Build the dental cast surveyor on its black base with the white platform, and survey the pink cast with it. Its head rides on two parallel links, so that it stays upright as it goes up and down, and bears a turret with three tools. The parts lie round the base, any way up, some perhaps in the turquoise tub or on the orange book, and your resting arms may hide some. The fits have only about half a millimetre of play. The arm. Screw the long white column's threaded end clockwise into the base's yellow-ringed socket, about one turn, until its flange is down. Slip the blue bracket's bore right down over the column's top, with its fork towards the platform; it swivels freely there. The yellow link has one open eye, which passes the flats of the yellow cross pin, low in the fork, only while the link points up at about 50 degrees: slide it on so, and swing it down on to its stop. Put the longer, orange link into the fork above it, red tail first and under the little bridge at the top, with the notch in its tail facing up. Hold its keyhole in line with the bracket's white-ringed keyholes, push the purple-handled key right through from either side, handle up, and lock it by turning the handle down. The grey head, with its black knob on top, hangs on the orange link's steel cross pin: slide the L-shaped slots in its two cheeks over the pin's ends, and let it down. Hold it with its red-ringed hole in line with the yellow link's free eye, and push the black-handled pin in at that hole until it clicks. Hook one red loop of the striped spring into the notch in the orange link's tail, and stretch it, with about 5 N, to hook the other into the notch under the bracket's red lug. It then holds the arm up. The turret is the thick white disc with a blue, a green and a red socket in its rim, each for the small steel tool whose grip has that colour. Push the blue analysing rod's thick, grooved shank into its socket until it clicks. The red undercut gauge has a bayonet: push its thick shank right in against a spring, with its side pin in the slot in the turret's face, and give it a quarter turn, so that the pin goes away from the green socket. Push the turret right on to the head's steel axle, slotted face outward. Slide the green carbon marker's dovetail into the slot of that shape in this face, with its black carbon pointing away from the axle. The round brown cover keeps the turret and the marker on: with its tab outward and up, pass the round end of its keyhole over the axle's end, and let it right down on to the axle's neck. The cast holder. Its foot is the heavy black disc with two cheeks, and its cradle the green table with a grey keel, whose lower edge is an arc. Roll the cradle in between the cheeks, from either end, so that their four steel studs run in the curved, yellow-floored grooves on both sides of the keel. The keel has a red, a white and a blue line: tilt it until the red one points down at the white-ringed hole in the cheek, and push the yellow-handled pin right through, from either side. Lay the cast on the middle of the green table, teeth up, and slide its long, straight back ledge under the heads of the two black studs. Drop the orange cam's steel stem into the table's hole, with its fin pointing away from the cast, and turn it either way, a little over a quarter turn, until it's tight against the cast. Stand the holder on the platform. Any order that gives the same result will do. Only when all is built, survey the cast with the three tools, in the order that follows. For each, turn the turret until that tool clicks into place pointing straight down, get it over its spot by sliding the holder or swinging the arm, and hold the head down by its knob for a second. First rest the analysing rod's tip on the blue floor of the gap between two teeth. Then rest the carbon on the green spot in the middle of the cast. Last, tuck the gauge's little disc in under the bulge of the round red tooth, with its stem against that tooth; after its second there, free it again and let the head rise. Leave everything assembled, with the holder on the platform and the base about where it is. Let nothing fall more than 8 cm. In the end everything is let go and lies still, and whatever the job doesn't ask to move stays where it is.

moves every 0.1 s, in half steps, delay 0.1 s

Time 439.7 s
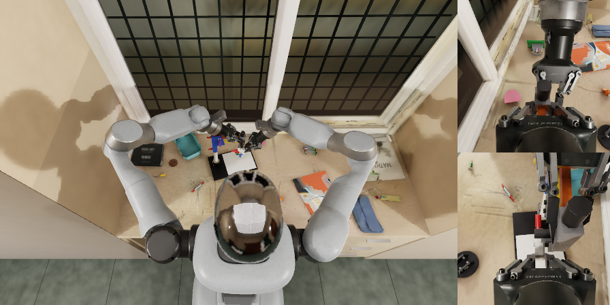C559 R516785417447585498485493599016e614690360 L517767427567573509513500401025e412668360

R501500506
R502500504
hold
hold
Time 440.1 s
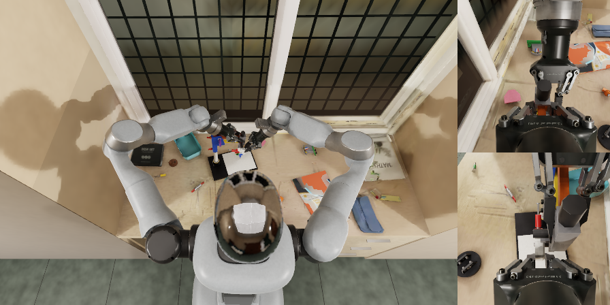C559 R516785417447585494484497599016e612691361 L518767427567573509513500401025e412668360

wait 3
R500500507502502501490
R499500509
R498500510502502504490
R498500510501502506490
R499502509
R499502509502502504490
